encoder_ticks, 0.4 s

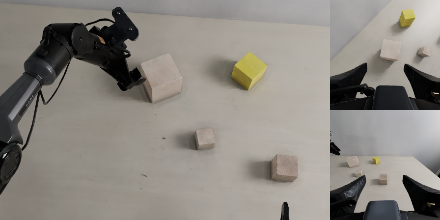R joints 5 1 -1 -5 19 3, 179 -298 183, 97 3 -24, 4 -100 1, 100. L joints -19 121 -100 -22 51 47, 479 99 152, 34 -39 -86, -78 -63 -2, 100. Camera 6 -38 944, 42 5 -91, 11 -99 0
2108,2063,2035,1992,2264,2083,100,1832,3425,907,1794,2630,2588,100

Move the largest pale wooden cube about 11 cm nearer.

2108,2063,2035,1992,2264,2083,100,1803,3603,702,1738,2680,2676,100
